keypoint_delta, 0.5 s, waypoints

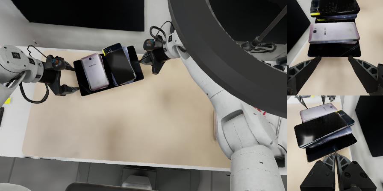R -11 785 371, -62 79 6, 11 1 99, 1. L -258 782 299, 49 86 17, 32 0 -95, 82. Camera 836, 0 96 28, 100 0 0

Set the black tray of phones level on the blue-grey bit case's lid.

R517489505500500494500500503 L484488494
